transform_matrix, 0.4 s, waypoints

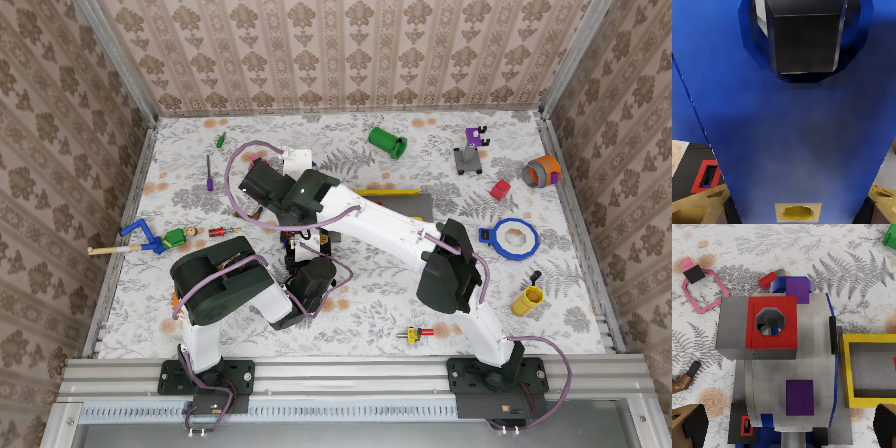R 344 95 202, 72 1 -69, 1 -100 0, 76. L 307 92 47, 96 3 -27, 3 -100 -1, 48. Camera -158 1 948, 49 3 -87, 0 -100 -3
right matrix: 0.694 0.005 0.720 0.344 0.002 -1.000 0.005 0.095 0.720 -0.002 -0.694 0.202; gripper: 0.076
left matrix: 0.274 0.027 0.961 0.307 0.001 -1.000 0.028 0.092 0.962 -0.007 -0.274 0.047; gripper: 0.048

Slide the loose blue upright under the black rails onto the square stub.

right matrix: 0.697 0.005 0.717 0.345 0.008 -1.000 0.000 0.095 0.717 0.006 -0.697 0.198; gripper: 0.077
left matrix: 0.270 0.019 0.963 0.320 0.005 -1.000 0.018 0.092 0.963 0.000 -0.270 0.049; gripper: 0.003
